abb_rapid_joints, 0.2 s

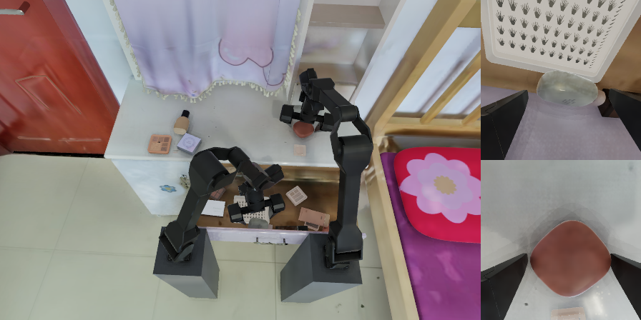R joints 9 128 102 -55 2 21, 459 -163 22, 15 -2 -99, -21 -98 -2, 86. L joints -49 118 49 -26 15 -64, 139 -3 -97, -25 -11 -96, 27 -96 4, 85. Camera -193 48 876, 51 2 -86, 4 -100 1
T_ROB_R: MoveAbsJ [9.2,128.3,101.6,-54.8,2.1,20.8], vmax, fine, tool0;
T_ROB_R: g_MoveTo 85.5;
T_ROB_L: MoveAbsJ [-49.3,117.5,48.6,-25.7,15.4,-64.1], vmax, fine, tool0;
T_ROB_L: g_MoveTo 84.9;

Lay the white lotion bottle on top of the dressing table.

T_ROB_R: g_MoveTo 85.8;
T_ROB_L: MoveAbsJ [-49.3,121.7,48.2,-20.8,15.5,-64.2], vmax, fine, tool0;
T_ROB_L: g_MoveTo 84.8;
